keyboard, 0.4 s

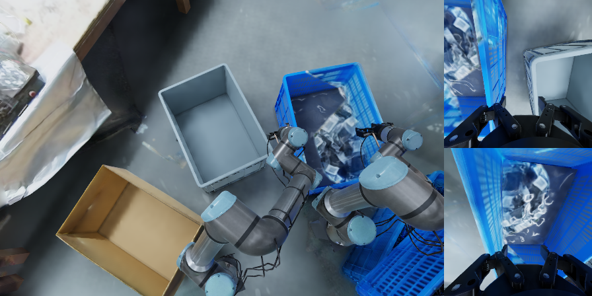R 641 1283 460, -14 86 50, -96 -1 -27, 79. L 214 1283 441, -10 92 39, -97 0 -25, 79. Camera 1728, -5 96 27, 100 6 0

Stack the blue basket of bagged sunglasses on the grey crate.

R> d53 f5 w2 i2 e3 L> d49 f5 w27 i1 e2 x1
